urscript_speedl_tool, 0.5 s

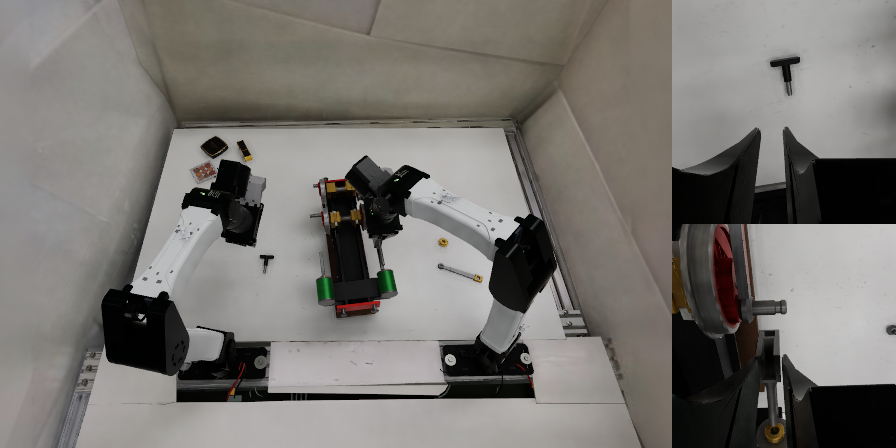R 99 816 454, -4 94 34, 99 0 11, 18. L -213 812 434, 8 93 37, 98 -1 -20, 19. Camera 953, 0 86 51, 100 0 0

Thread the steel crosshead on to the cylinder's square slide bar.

speedl(in_tool([-0.006, 0.001, -0.002, 0.00, 0.00, 0.00]), a=5) # right
rq_move(255) # right
speedl(in_tool([0.000, 0.000, 0.000, 0.00, 0.00, 0.00]), a=5) # left
rq_move(203) # left
